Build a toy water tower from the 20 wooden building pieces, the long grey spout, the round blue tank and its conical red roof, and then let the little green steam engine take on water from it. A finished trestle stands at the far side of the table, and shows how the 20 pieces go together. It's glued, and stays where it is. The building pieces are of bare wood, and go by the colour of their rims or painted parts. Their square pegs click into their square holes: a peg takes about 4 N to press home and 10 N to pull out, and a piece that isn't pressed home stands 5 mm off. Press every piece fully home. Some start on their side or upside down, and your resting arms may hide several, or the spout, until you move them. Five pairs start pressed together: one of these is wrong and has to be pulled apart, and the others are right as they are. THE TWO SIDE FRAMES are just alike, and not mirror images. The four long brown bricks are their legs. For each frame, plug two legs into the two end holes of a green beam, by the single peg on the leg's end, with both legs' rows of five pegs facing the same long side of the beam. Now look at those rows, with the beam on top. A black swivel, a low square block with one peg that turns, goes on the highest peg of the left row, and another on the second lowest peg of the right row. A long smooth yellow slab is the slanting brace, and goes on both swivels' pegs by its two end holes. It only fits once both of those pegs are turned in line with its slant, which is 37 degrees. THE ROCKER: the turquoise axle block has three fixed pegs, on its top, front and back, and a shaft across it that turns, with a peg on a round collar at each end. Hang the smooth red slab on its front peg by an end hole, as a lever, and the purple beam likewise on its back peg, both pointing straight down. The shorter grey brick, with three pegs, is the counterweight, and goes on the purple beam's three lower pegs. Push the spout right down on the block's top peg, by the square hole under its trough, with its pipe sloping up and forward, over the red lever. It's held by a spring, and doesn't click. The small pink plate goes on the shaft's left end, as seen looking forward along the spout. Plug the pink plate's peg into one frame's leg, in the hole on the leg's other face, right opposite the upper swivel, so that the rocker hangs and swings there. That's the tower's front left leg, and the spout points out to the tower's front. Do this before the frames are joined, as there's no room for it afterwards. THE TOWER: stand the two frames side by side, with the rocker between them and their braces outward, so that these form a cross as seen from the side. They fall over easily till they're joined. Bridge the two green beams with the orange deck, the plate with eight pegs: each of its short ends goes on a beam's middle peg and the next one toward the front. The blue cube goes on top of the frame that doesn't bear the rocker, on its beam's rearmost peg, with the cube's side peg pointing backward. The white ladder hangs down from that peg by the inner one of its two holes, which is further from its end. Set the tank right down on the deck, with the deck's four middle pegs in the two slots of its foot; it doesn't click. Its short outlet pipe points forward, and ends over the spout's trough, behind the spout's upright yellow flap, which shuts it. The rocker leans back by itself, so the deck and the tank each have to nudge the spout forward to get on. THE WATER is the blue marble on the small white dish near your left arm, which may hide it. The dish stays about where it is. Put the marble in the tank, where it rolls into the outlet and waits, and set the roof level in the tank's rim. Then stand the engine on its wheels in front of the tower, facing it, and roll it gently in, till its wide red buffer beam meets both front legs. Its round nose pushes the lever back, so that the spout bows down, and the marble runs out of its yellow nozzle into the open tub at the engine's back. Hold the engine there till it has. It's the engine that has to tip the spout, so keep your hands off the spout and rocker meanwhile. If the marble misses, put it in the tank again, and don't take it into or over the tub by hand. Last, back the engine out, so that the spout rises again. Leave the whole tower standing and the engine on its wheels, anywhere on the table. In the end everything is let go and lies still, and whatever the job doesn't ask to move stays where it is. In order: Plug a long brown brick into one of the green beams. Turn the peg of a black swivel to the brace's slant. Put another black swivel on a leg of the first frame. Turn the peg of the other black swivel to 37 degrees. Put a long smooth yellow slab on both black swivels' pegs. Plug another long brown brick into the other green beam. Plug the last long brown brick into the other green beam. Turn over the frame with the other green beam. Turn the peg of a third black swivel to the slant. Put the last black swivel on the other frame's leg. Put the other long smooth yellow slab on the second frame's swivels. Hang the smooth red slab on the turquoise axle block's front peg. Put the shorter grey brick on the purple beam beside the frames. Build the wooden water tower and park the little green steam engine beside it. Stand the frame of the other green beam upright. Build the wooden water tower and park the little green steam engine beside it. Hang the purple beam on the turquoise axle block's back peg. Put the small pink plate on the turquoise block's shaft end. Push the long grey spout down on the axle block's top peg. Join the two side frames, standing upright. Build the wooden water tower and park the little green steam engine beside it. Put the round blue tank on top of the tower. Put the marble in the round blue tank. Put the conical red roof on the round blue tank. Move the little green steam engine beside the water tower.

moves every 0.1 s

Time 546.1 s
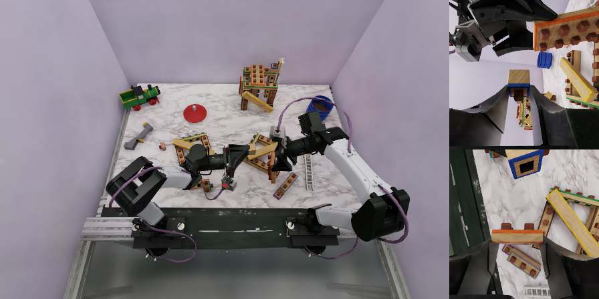C561 R551695347426567505521515597064 L529684353600494507507599490031

R499499501
R499499501
R499498501
R499498501
R499499501
R499499501
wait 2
R499499501
hold
L498516514487495506490
R499499501 L497533527475491513490
L489535549463483516490
L483527566457476517490
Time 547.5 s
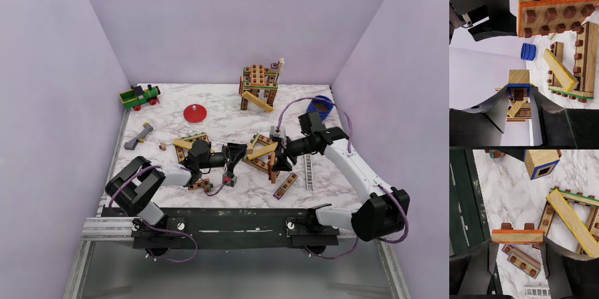C561 R551695347426567505521515597064 L527692360599507515498596471031

L468513574454469516490
L456508572451465515490
L441504557449463514490
L432502543448461512490
L423500525449460510490
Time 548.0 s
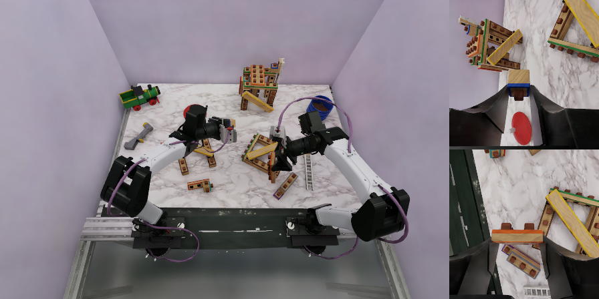C561 R551695347426567505521515597064 L509688388581536546509570429031

L418497512452459508490
L415504498454458507490
L414512489455457506490
L416526480457456505490
L417534476459455504490
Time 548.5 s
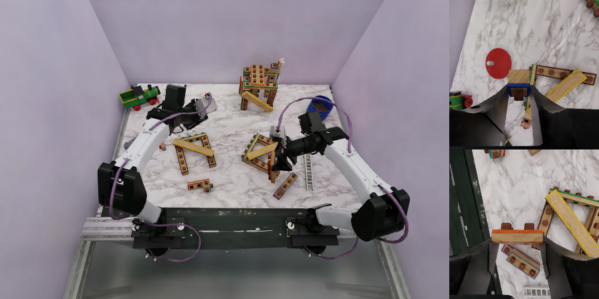C561 R551695347426566506521515597064 L477688391550567555547533418031

L422546472461456504490
L426551471462456504490
L433557467464457504490
L437561463464458505490
L442560455465460505490
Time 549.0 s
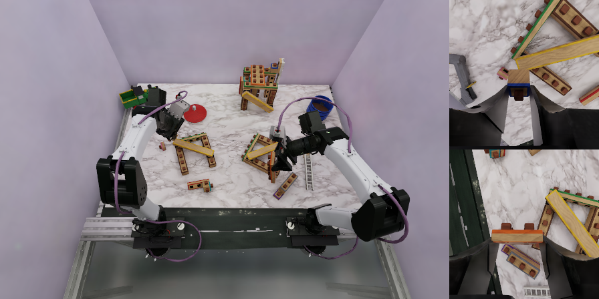C561 R551695347425566506521515597064 L449704381519589541583508445031

L446559448465461505490
L451555444467463505490
L455549444469464505490
L465543453475471505490
L474540462479477504490
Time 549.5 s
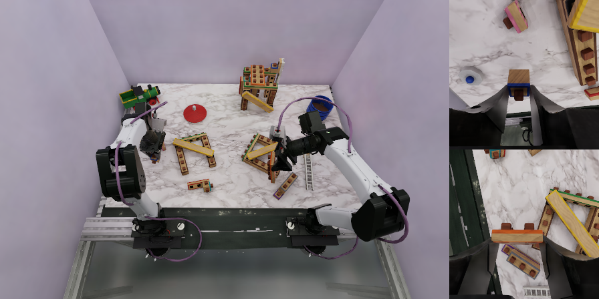C561 R551695347425566505520515597064 L431721364502599513599500484031

L487536471484486503490
L495533478488491501490
L499523486492495501490
L500515492495497500490
L500509496496498501490
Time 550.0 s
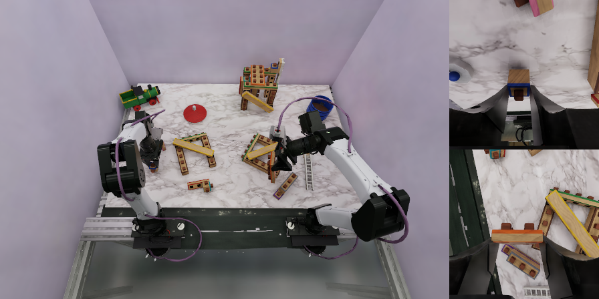C561 R551695347425566506520515597064 L429729358500600504600500492031

L500508495496498500490
L500507494495498500490
L500507493495499500490
L500507493495499500490
L500504495497499500490
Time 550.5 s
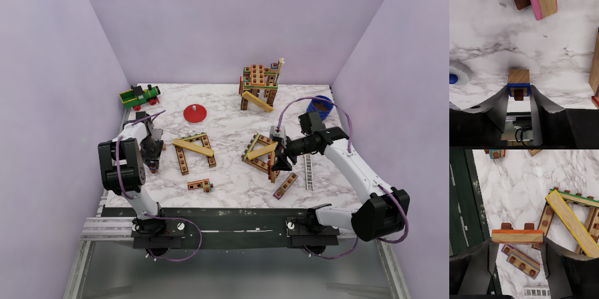C561 R551695347425566506520515597064 L429731358500600502600500493031

L500501496
L500500497
hold
L500500499500500500536
L500499499500500500536
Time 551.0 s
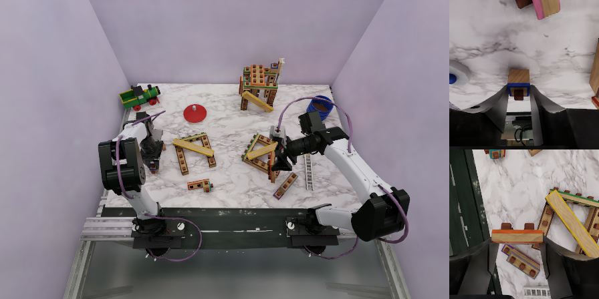C561 R551695347425566506520515597064 L429731358500600502600500494047

L500500499500500500534
hold
hold
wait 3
R490491510511499505490 L503487496498501498500
R479482519522497509490 L506476492496502496500
